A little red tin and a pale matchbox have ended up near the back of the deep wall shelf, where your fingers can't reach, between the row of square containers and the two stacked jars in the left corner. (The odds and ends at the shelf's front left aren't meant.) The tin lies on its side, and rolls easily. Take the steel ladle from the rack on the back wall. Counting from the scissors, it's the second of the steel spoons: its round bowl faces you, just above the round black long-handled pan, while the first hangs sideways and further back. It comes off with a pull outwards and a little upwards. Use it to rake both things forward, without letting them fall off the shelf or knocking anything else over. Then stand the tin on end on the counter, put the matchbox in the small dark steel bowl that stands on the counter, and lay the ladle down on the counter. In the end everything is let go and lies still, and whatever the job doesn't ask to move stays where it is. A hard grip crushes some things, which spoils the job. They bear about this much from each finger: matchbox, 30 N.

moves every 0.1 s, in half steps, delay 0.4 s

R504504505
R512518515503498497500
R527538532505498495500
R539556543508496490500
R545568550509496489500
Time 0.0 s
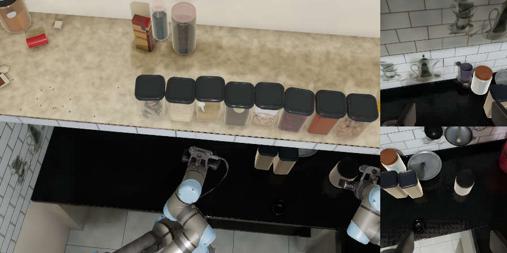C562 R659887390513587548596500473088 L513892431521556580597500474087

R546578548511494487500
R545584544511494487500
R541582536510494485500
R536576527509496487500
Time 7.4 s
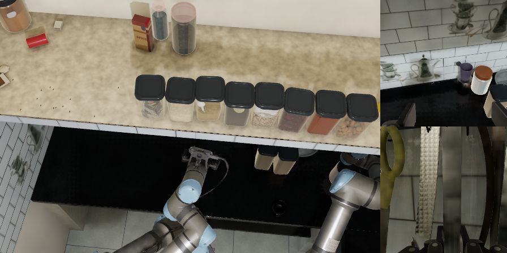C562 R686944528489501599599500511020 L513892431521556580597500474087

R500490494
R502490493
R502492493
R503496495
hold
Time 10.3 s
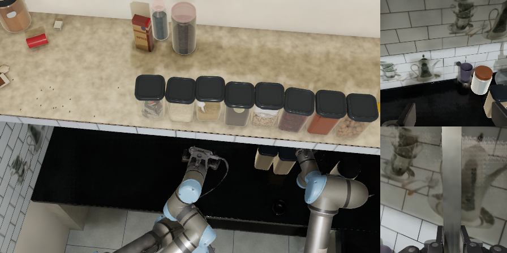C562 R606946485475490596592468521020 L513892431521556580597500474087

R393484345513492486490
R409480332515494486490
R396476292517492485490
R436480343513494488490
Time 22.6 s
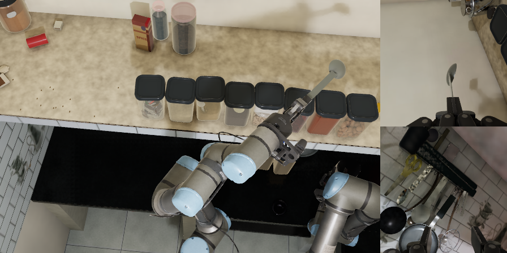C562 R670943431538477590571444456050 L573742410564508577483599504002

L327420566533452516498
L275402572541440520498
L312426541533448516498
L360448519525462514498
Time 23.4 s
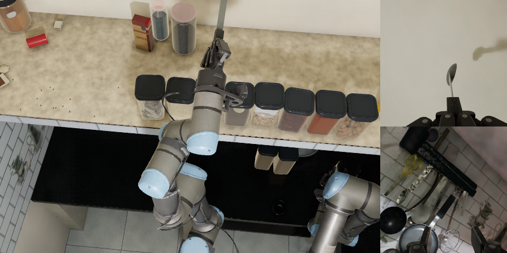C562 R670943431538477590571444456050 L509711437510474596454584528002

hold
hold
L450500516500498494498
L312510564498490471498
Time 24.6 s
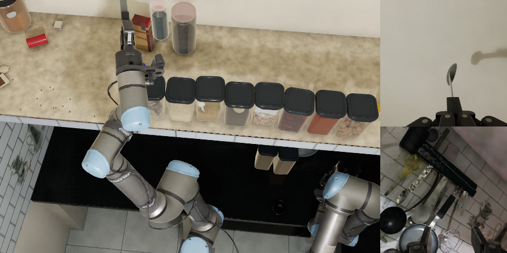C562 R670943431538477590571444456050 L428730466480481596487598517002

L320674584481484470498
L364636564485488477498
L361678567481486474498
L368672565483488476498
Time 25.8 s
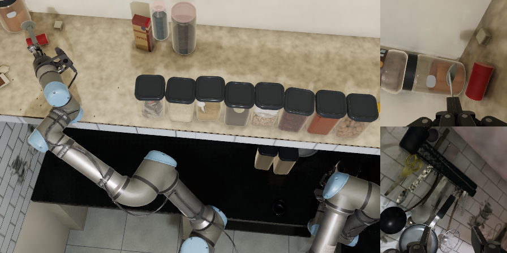C562 R670943431538477590571444456050 L351811501457524587532594490002

hold
hold
hold
L505510511495494495498
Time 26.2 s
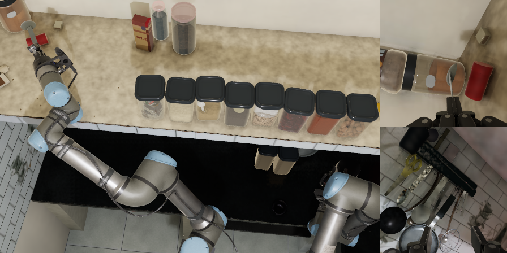C562 R670943431538477590571444456050 L351811501457524587532594490002

L516536529480484489498
L522546533474480486498
L512536522481486493498
L500514506495496497498
L496504501
hold
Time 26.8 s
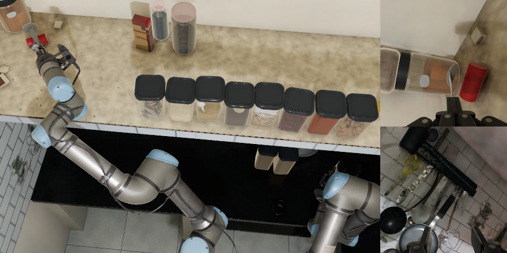C562 R670943431538477590571444456050 L354816505451536580538591483002

hold
L498504501
hold
hold
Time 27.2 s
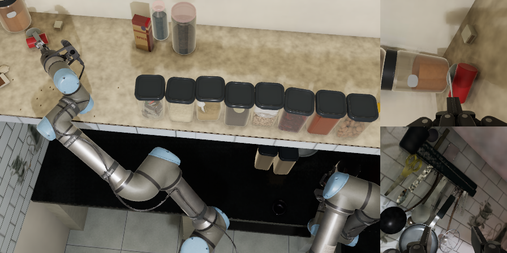C562 R670943431538477590571444456050 L355817506451537579539590482002

hold
hold
L501498487
L501498475500504500498
L503498466501506502498
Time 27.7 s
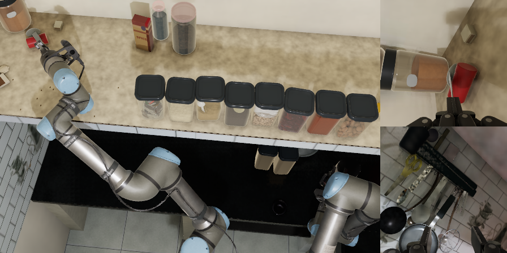C562 R670943431538477590571444456050 L354818506451537579539590482002

L505496465501506502498
L506496467501506502498
L505494465500506500498
L504496468498506501498
L504496470498506501498
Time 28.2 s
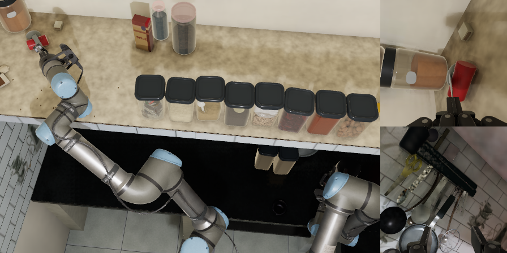C562 R670943431538477590571444456050 L354818500453537580538590481002

L504496470
L506496467500506500498
L508496467502506499498
L508496467501508502498
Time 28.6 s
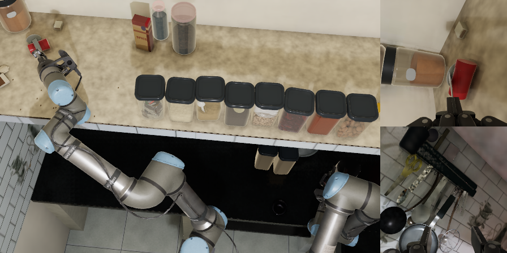C562 R670943431538477590571444456050 L355818495456537582537590479002

L506496469501506502498
L506496469501506502498
L505498474500506500498
L505496482
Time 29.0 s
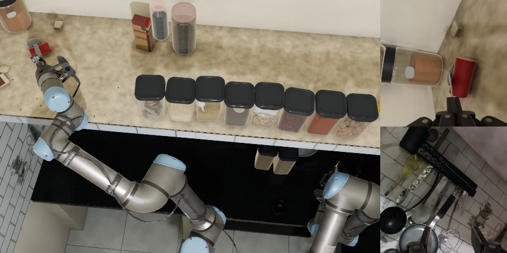C562 R670943431538477590571444456050 L355818490459537583537590478002

L504498484
L505498482500504500498
L505498480
L505496482
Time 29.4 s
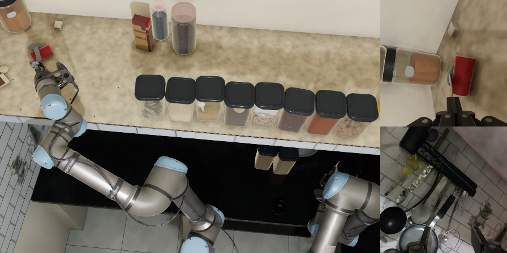C562 R670943431538477590571444456050 L356818485462537585535590476002

L504498484500502500498
L505496486500504500498
L505498488
L505498488
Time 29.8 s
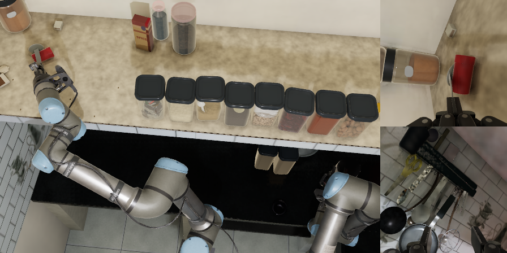C562 R670943431538477590571444456050 L356818482463537585535590476002

L505498488500502500498
L504498491
L504498491
L504498491500502500498
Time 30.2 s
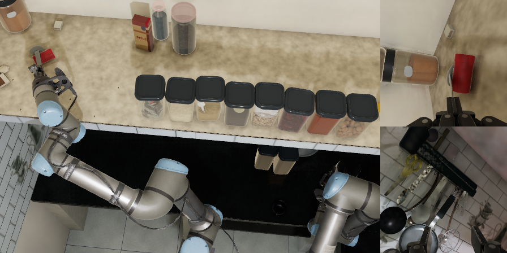C562 R670943431538477590571444456050 L357818479465537586535590475002

L504498493
L502498493
L503498495
L502498493500502500498
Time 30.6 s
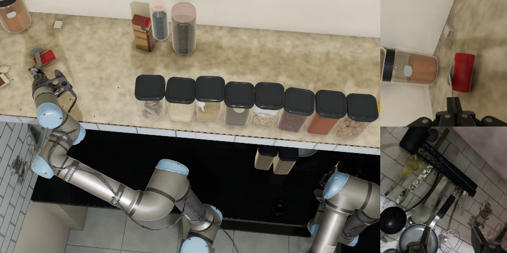C562 R670943431538477590571444456050 L357818478466537586535590475002

L505498495
L504498493
L505498495
L502498493501502502498
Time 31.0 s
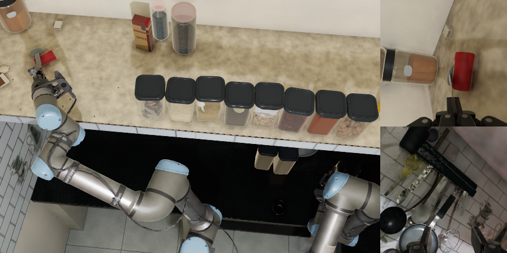C562 R670943431538477590571444456050 L357818477467537587535590474002

L502498493
L502498493
L505498495
L503496497
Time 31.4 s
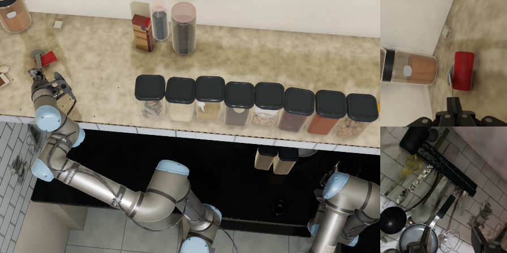C562 R670943431538477590571444456050 L357818476467537587534590474002

L503496497
L502496499
hold
hold
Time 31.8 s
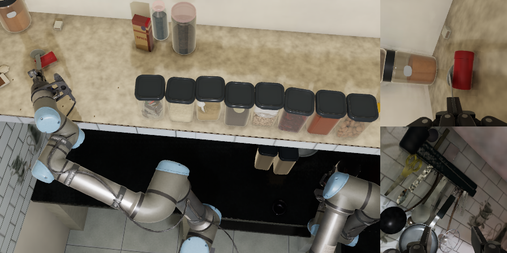C562 R670943431538477590571444456050 L357818475467537587534591474002

hold
L514498496500504500498
L525498491500506500498
L532500487501506498498
L530502488501504498498
L530500490500504500498
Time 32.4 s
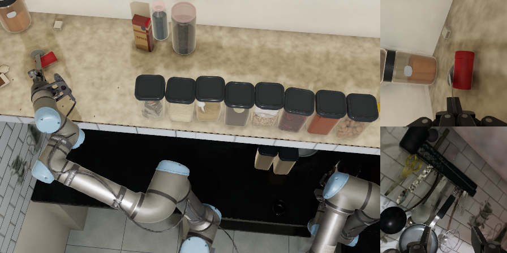C562 R670943431538477590571444456050 L359817475468537587533591474002

L530500490500506500498
L530500488
L528502488499506498498
L524500483
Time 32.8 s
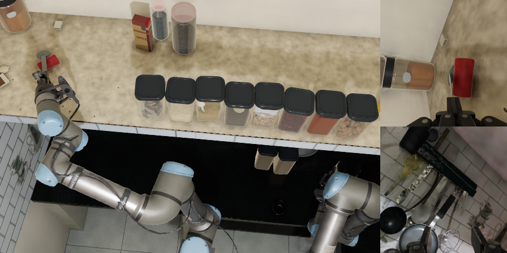C562 R670943431538477590571444456050 L364817473472537589533590473002

L521500478
L520500474500502500498
L520500474
L518502474500504500498
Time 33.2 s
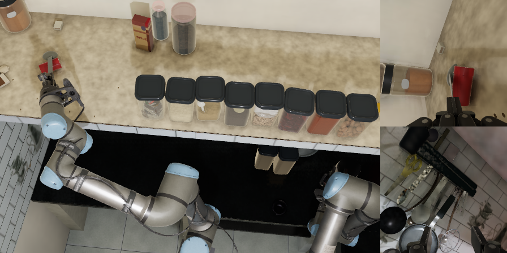C562 R670943431538477590571444456050 L369817470475537589533590472002

L517502472
L518502474500504500498
L515500471500504500498
L511500470500506500498
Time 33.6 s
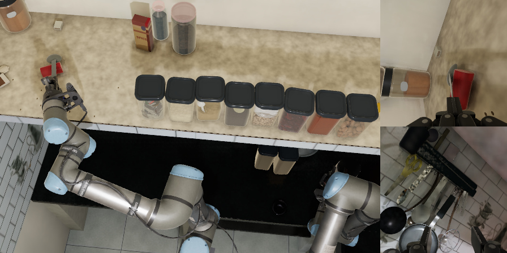C562 R670943431538477590571444456050 L373817466476537590532590471002

L506500467500506500498
L506502469500506500498
L506502467500506500498
L506502467500506500498
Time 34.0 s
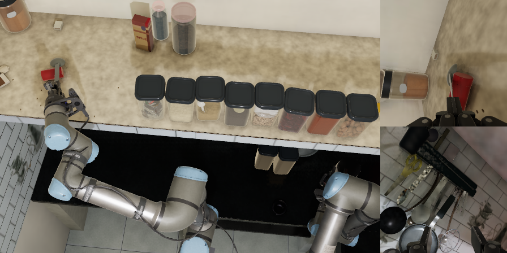C562 R670943431538477590571444456050 L376817460479537590531590470002

L506500467500506500498
L504500468500506500498
L502500468500506500498
L499502467500506500498
